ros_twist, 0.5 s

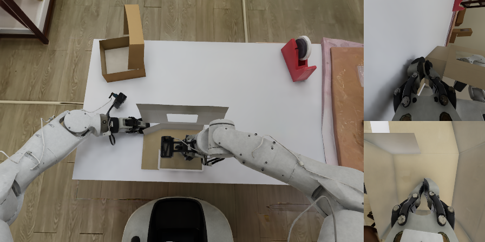R 371 -14 15, 1 51 -86, 100 -2 0, 0. L 463 112 25, 14 -87 -47, 6 -47 88, 0. Camera 231 -21 881, 28 0 -96, 0 -100 0

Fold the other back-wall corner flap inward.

right_twist: {linear: {x: 0.000, y: 0.000, z: 0.000}, angular: {x: 0.00, y: 0.00, z: 0.00}}
right_gripper: {position: 0.000}
left_twist: {linear: {x: -0.081, y: -0.072, z: 0.008}, angular: {x: 0.01, y: 0.00, z: 0.00}}
left_gripper: {position: 0.000}
